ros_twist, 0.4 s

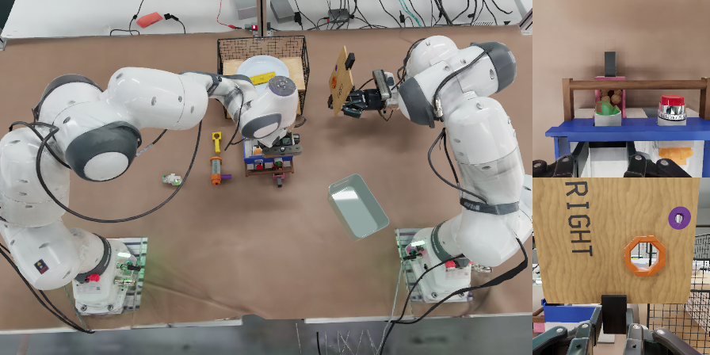R 499 -237 137, -3 100 0, 100 3 0, 27. L 342 -35 83, 0 0 -100, -6 100 0, 39. Camera -185 17 1055, 40 -1 -91, -4 -100 -1

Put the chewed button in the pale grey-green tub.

right_twist: {linear: {x: 0.000, y: 0.000, z: 0.000}, angular: {x: 0.00, y: 0.00, z: 0.00}}
right_gripper: {position: 0.000}
left_twist: {linear: {x: 0.060, y: 0.003, z: 0.001}, angular: {x: 0.00, y: 0.00, z: -0.01}}
left_gripper: {position: 0.000}
